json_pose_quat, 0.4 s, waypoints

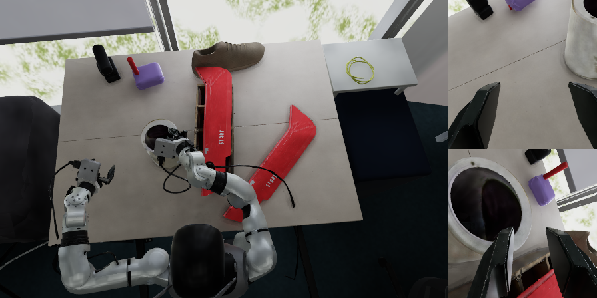R 409 119 212, 70 51 -50, 68 -28 67, 29. L 321 337 197, 83 -14 -54, -30 -93 -21, 62. Camera 47 -48 1059, 34 -1 -94, -5 -100 -1
{"right": {"position": [0.409, 0.119, 0.212], "rotation": [0.067, 0.628, 0.596, 0.495], "gripper": 0.029}, "left": {"position": [0.321, 0.337, 0.197], "rotation": [0.022, -0.859, 0.184, -0.477], "gripper": 0.062}}

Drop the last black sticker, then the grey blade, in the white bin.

{"right": {"position": [0.377, 0.050, 0.224], "rotation": [0.082, 0.587, 0.601, 0.537], "gripper": 0.062}, "left": {"rotation": [0.023, -0.859, 0.184, -0.477], "gripper": 0.063}}
